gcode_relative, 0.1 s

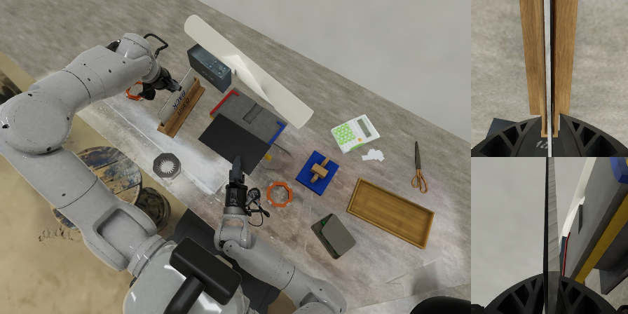R 354 135 134, 85 52 4, 14 -16 -98, 5. L 443 479 166, 34 4 -94, -13 99 0, 24. Camera 119 -26 954, 28 20 -94, 57 -82 0

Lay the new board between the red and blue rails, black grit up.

T1 G91 G1 X-1.4 Y6.4 Z-2.2 A2.3 B3.0 C0.0 S0.0
T2 G91 G1 X0.0 Y0.0 Z0.0 A0.0 B0.0 C0.0 S23.6
